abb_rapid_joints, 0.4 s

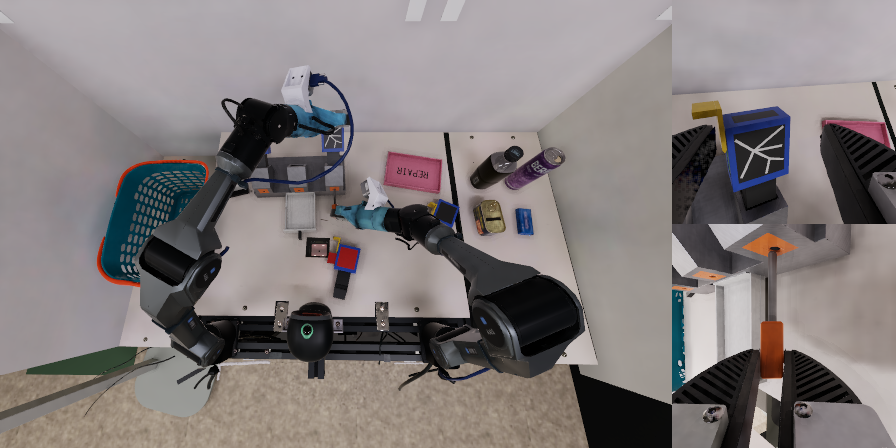R joints 19 102 -47 88 34 -49, 326 -23 52, 29 70 -65, 3 -69 -73, 16. L joints -28 121 -118 -8 48 -18, 522 0 199, 58 -40 -71, -22 -91 35, 75. Camera 111 -27 698, 28 1 -96, 1 -100 -1
T_ROB_R: MoveAbsJ [19.2,102.0,-47.0,88.1,34.0,-48.8], vmax, fine, tool0;
T_ROB_R: g_MoveTo 15.6;
T_ROB_L: MoveAbsJ [-28.4,120.5,-118.0,-7.9,48.0,-17.6], vmax, fine, tool0;
T_ROB_L: g_MoveTo 74.6;

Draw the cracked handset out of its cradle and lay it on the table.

T_ROB_R: g_MoveTo 0.0;
T_ROB_L: MoveAbsJ [-38.6,119.7,-111.3,16.4,50.6,-42.4], vmax, fine, tool0;
T_ROB_L: g_MoveTo 68.4;
